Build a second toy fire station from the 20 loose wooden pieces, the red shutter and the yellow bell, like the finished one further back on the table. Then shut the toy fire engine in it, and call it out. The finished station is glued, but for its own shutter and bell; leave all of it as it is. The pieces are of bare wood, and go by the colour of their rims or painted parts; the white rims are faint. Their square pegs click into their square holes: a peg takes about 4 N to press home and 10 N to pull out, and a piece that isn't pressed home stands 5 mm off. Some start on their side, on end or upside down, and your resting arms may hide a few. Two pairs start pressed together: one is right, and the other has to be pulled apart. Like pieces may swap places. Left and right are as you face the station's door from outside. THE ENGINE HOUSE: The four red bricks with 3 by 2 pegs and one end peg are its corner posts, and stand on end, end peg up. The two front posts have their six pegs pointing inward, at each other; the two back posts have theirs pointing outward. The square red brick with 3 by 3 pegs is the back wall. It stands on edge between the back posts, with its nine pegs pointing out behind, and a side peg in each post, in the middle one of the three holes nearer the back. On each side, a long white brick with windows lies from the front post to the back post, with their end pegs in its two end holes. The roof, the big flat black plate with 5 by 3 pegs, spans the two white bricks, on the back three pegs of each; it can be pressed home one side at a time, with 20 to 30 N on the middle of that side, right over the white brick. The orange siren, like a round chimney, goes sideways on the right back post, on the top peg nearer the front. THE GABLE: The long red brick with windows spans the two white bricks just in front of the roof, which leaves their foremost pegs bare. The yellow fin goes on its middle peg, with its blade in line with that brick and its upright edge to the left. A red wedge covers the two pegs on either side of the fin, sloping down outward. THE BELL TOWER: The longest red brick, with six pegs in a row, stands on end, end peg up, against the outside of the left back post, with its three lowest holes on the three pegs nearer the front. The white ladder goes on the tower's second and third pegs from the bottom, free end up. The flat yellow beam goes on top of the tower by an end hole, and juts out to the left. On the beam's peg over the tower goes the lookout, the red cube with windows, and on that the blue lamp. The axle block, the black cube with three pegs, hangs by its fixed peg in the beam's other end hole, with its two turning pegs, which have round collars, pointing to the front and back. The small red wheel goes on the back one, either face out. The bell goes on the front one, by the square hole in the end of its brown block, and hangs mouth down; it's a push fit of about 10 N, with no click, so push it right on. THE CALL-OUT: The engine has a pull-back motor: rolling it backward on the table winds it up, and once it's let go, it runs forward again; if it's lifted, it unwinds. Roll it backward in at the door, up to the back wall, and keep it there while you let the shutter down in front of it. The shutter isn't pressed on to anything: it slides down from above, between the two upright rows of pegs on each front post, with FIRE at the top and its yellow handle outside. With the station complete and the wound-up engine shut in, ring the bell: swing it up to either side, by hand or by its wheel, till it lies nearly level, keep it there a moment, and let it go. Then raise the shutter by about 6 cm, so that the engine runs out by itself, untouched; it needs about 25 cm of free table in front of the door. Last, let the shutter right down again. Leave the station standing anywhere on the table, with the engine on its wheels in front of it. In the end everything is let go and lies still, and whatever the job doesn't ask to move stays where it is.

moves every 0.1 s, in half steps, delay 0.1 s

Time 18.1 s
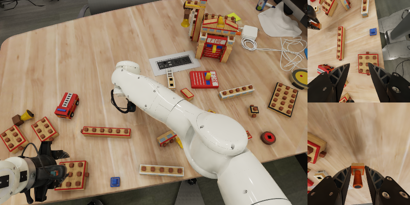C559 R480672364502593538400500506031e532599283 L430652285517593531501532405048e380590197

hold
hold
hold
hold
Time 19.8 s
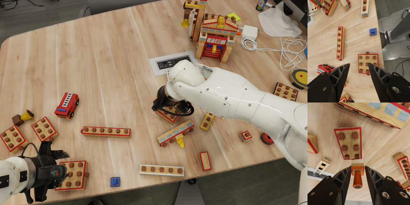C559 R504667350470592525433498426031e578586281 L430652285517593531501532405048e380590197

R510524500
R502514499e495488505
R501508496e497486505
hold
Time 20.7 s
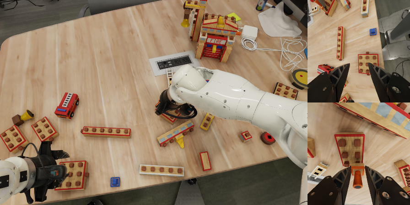C559 R505671350470593523436499423031e577584282 L430652285517593531501532405048e380590197

R500508500
R500508498e492486506
R500506498e492482506
R504504501
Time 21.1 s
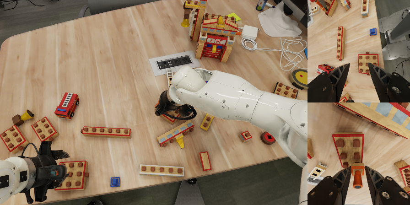C559 R505672349470592523436498423031e577583282 L430652285517593531501532405048e380590197

R500504500
R500504500
R500504500
R500504500
Re495490503
Re495490503
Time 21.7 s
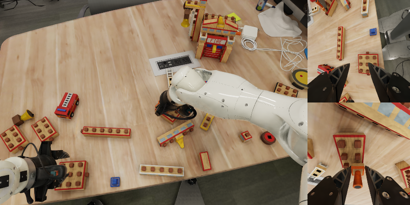C559 R505673350470593523436499423031e576582283 L431652285517593531501532405048e380590197

hold
hold
hold
hold
R500502500
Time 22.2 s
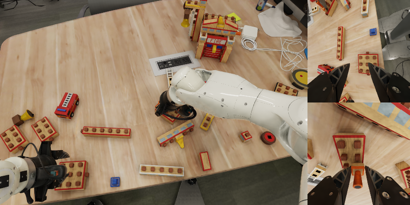C559 R505673350470593523436499423031e576581283 L431652285517593531501532405048e380590197

R498504500
R500504500
R500506498
R500506498
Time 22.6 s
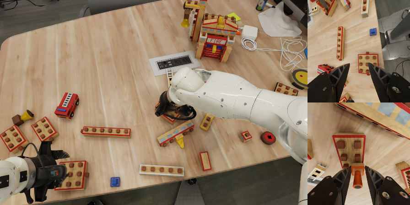C559 R505673350470593523436499423031e575581283 L431652285517593531501532405048e380590197

R503508497e493490504
R503508497e493488504
R503510497
R503510497
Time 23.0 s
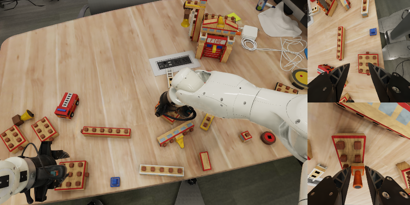C559 R505674350470592524436499423031e575580284 L431652285517593531501532405048e380590197

R503512495
R503512495499500498490
R505512495
R503510495
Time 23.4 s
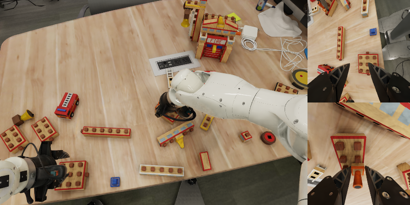C559 R505675350470592524436499423031e574580284 L431652285517593531501532405048e380590197

R503508495
R505508495
R505508495
R503504497
R500500500
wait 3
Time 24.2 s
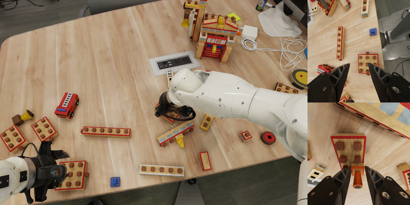C559 R505675350471593523436499423031e574580284 L431652285517593531501532405048e380590197

hold
R500502500500500500515
R500502500500500500515
R500500500500500500513
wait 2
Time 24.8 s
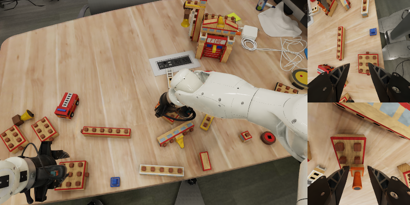C559 R506675350471593523436499423045e574580284 L431652285517593531501532405048e380590197

hold
hold
R503488497 L512508517495502497511
R505478495 L523516534492502492511
R512462495 L539526561489504485506
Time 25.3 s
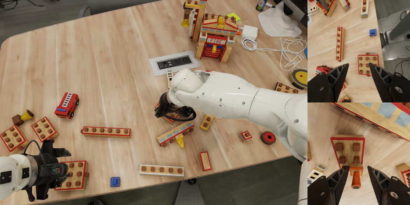C559 R506674349471593523436499423045e575579283 L432653287519594529501529404055e382592201

R514452491 L550536576484504482500
R517434496 L563544591478504478500
R519420498 L567548600477506476500
R515424506 L563546597479506476500
